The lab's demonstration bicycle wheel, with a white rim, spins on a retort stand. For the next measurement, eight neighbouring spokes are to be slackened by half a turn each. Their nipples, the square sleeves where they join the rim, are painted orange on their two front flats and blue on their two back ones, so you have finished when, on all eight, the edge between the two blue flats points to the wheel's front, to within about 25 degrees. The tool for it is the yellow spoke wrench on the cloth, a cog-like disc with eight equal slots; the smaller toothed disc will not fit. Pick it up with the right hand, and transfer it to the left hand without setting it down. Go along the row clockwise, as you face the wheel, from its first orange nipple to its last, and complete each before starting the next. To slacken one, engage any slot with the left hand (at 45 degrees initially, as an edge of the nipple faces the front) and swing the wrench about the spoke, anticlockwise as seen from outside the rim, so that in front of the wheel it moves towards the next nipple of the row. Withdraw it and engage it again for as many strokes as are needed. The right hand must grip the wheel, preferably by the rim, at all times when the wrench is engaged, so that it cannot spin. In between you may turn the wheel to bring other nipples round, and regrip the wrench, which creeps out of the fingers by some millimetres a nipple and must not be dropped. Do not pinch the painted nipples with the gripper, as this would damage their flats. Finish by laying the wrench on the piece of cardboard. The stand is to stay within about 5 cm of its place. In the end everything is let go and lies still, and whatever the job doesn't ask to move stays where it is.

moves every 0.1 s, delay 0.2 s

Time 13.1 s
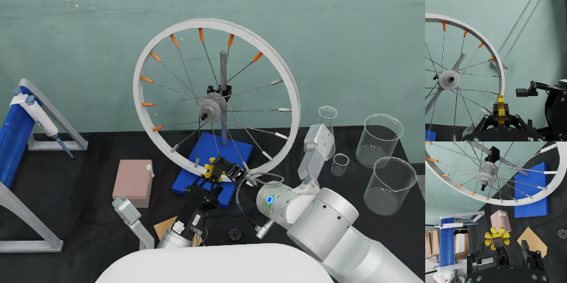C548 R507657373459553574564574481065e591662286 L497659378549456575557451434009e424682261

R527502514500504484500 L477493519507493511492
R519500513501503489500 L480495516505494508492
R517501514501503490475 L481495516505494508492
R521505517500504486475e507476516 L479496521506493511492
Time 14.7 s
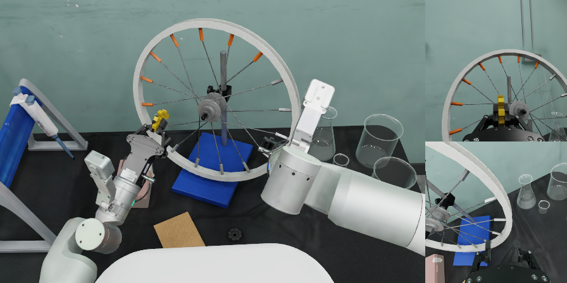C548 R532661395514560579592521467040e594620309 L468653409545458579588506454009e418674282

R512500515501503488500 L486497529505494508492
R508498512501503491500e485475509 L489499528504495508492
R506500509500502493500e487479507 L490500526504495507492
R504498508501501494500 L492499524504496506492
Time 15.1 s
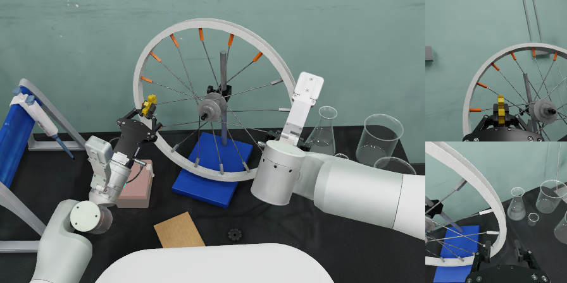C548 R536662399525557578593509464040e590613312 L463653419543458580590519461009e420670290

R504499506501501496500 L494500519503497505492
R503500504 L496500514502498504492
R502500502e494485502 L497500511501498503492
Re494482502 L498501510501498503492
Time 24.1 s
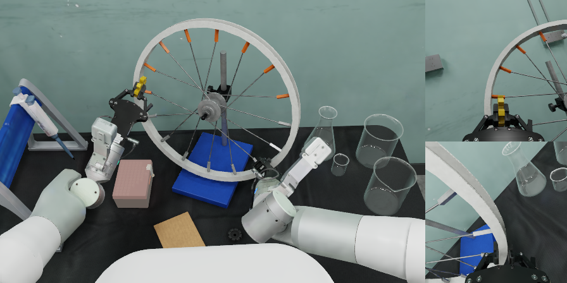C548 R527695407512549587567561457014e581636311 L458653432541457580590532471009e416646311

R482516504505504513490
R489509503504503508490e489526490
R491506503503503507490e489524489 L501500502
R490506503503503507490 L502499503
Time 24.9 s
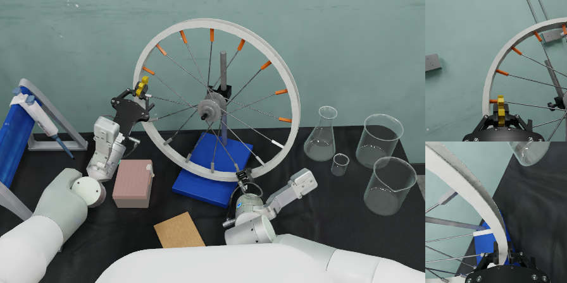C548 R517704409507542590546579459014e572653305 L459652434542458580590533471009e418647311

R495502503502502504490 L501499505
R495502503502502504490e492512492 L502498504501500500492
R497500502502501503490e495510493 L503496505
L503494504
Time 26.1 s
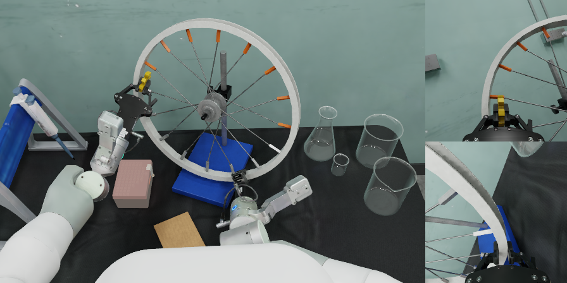C548 R514706410506541591540583461014e569658302 L460652436542457580590533471009e423648313

R501498501
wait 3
L503497504
L505495508501500501492
L505495509
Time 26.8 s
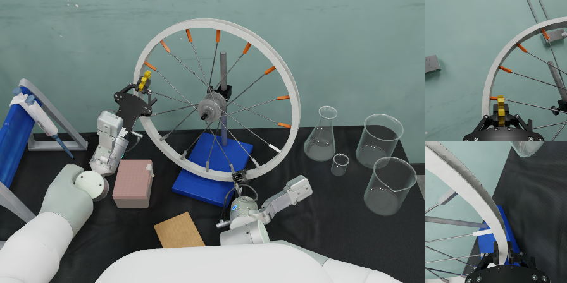C548 R514706410506541591540583461014e569658302 L460651437542457580590533471009e425648314

L504497508
L502498507499499501492
L502498505498499502492
L502498503494497503492
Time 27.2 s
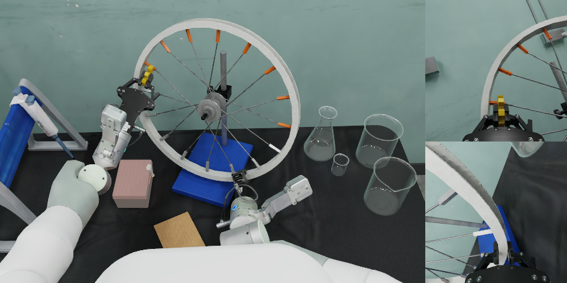C548 R514706410506541591540583461014e569658302 L462650440542457580590534471009e427647315

L502499501492496504492
L502499498488496507492
L502499498485495509492
L502498498484494510492
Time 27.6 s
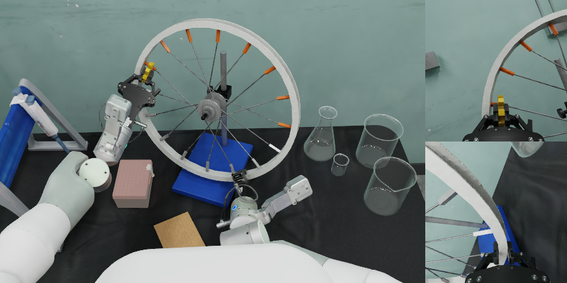C548 R514706410506541591540583461014e569658302 L462649441539468587590535473009e417643313

L503498498484493509492
L503498498484493509492
L503498498484493509492
L503499499484494509492
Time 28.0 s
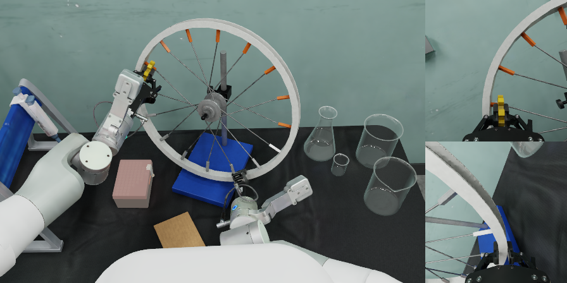C548 R514706409506541591540583461014e569658302 L462648441531494595588540473009e406634310

L503499499484494509492
L503499500484493510492
L503499500484493510492
L504499501484493509492
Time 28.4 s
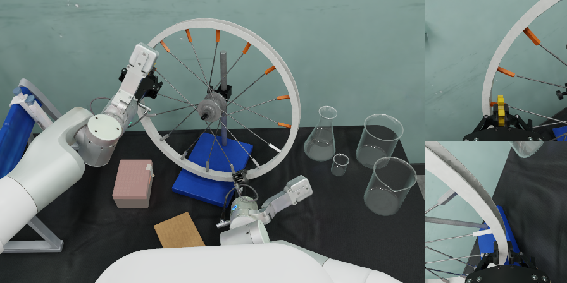C548 R514706409506541591540583461014e569658302 L462647441521520596586544472009e406627312

L504499501484493509492
L503500501484493509492
L503500501484493509492
L503500501483493509492
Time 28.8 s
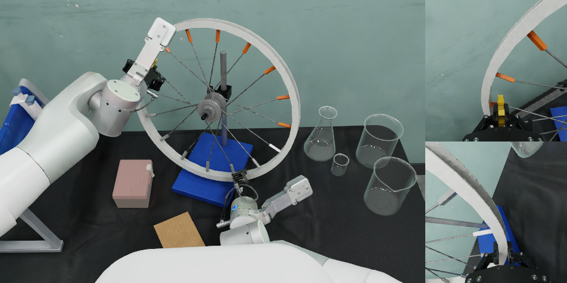C548 R514706409506541591540583461014e569658302 L463647441507543590583547471009e414619318

L503500501483493509492
L503501501483493510492
L503501501484492510492
L502500501489494507492
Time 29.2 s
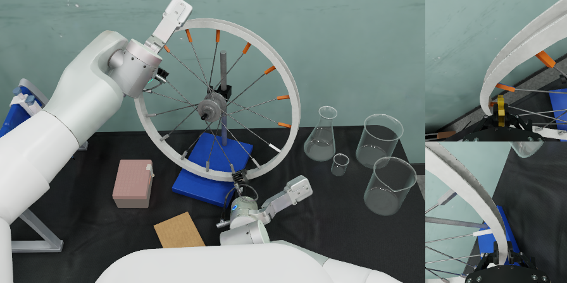C548 R514706409506541591540583461014e569658302 L464647442493563577580549467009e428610323

L501500500493496504492
L501500500495498503492
L501500500495498503492
L501500499499499501492
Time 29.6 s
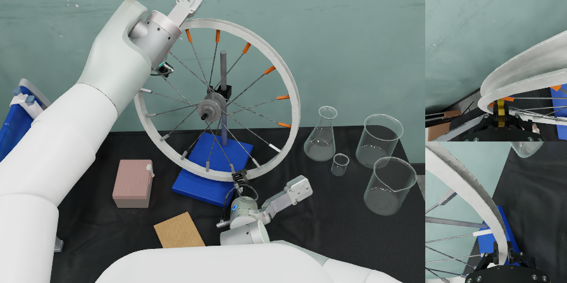C548 R514706409506541591540583461014e569658302 L464647443484571568579550466009e443605326

L501499498503500499492
L501500498504502498492
L501500498503503498492e476498500
L502500497504503497492e472498498
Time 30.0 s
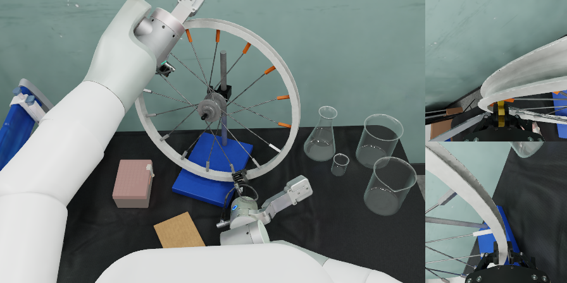C548 R514706409506541591540583461014e569658302 L464646442485570570580551467009e442604325

L499496497507503498492
L500496496507504496492
L501498494506504495492
L501498492510505494492
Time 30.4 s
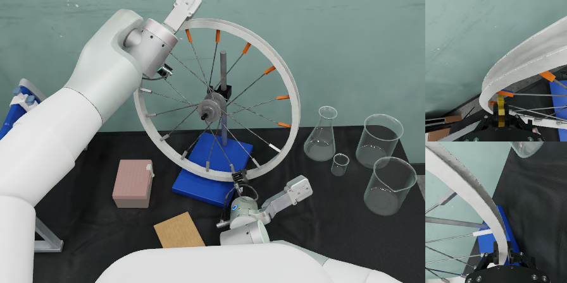C548 R514706409506541591540583461014e569658302 L464645441489565576580551468009e431606324

L499500490513507492492
L496505489514508491492e454513484
L495506491514507492492e460512483
L494509492513507493492
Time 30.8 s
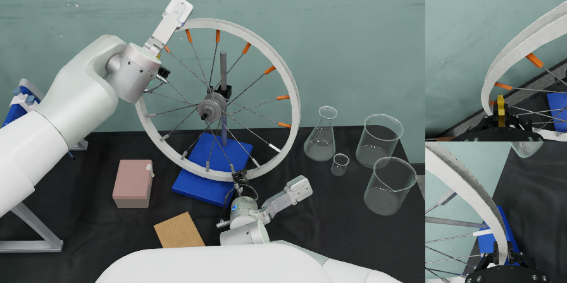C548 R514706409506541591540583461014e569658302 L465642439503549587583548470009e416611319

L494511494513507493492
L493513495513506493492
L495514495512506493492
L495513495512507492492
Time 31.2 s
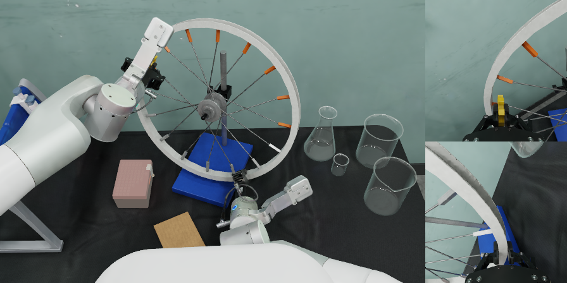C548 R514706409506541591540583461014e569658302 L463643437516528595584546472009e405616313

L494513496513507492492
L493515497513506493492
L494516498512506493492
L494516499512506493492
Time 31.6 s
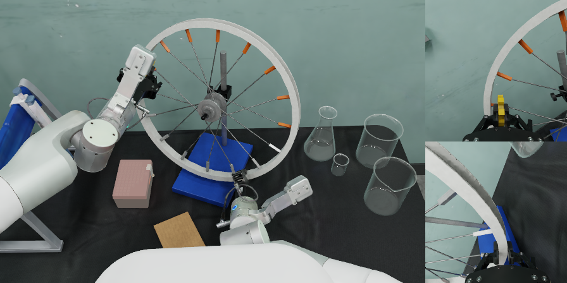C548 R514706409506541591540583461014e569658302 L463644436528504596587542473009e401624309

L494515499513506493492
L496516500513506492492
L496516501513506492492
L497514502513506493492
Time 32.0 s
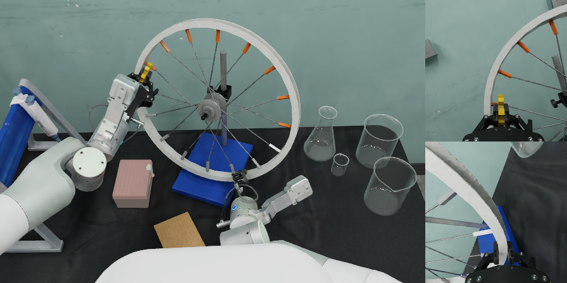C548 R514706409506541591540583461014e569658302 L461647435537481591588538473009e404632309

L496513503513506493492
L498511505511505494492
L499510506508503495492
L499506505504501498492
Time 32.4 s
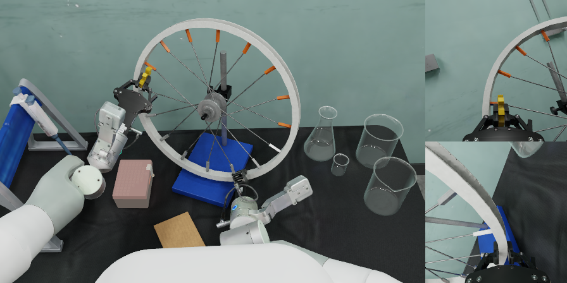C548 R514706409506541591540583461014e569658302 L460649436542460581589535471009e416642313

L499505503
L498502501
hold
hold
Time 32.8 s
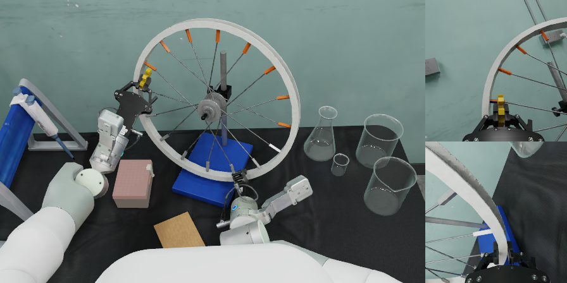C548 R514706409506541591540583461014e569658302 L460651437543456579589534471009e425646315

L501501501499499499492
L502501503
L504502506
L503500508
L503498507499499501492
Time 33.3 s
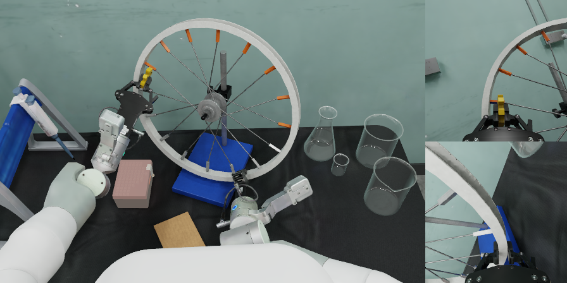C548 R514706409506541591540583461014e569658302 L461651438542456579590533471009e426646315

L502497506498498501492
L502499504494497503492
L502499501491497505492
L502499499487496507492
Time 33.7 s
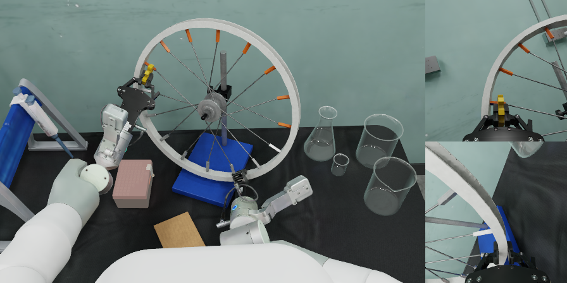C548 R514706409506541591540583461014e569658302 L461650440539459582590533473009e424643315

Re499505496 L502499499485494509492
Re498505496 L502499498484494510492
L502498498484494510492e475480492
L502498498484494509492e482481495
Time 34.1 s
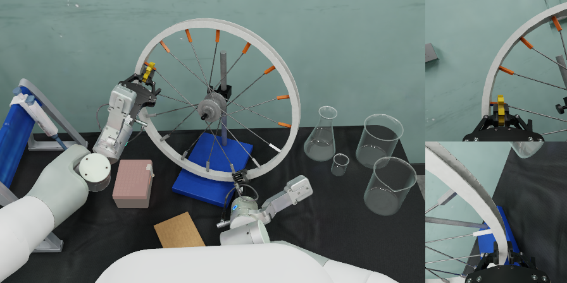C548 R515706409506541591540583461014e569659302 L462649440535480591589537473009e410635313

L502498499484493508492
L502498499484493509492
L503498499484493510492
L503499500484494510492
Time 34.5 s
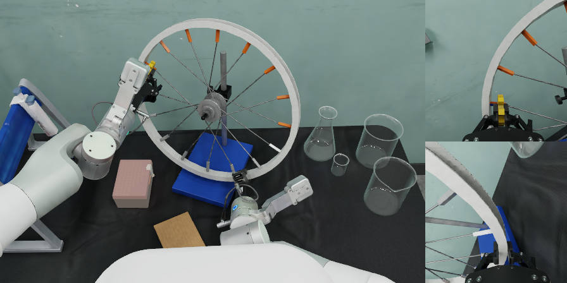C548 R515706409506540591540583461014e569659301 L462648440526506596588540473009e405627312

L503499500484494509492
L503499501484493509492
L503499501484493510492
L503499501484493510492
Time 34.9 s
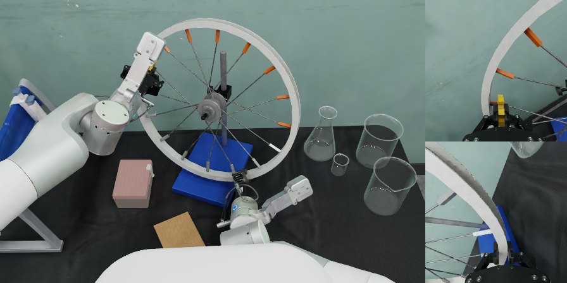C548 R515706409506540591540583461014e569659301 L463647441515531594585544472009e408619315

Re498504497 L502499501484493509492
Re498505496 L502499501484493509492
L503499501484493509492
L503500502484493509492
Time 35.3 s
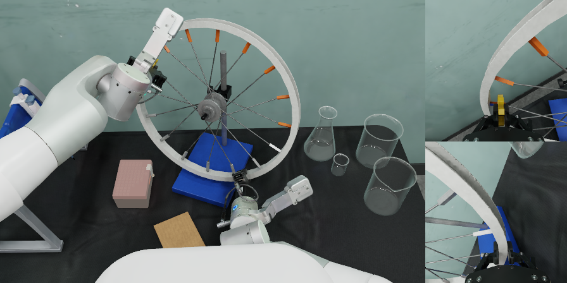C548 R515706409506540591540583461014e569660301 L463647441501552585583548470009e419611320

L502500502484493509492
L502499501487494508492
L501499501490495507492
L500499499498499502492
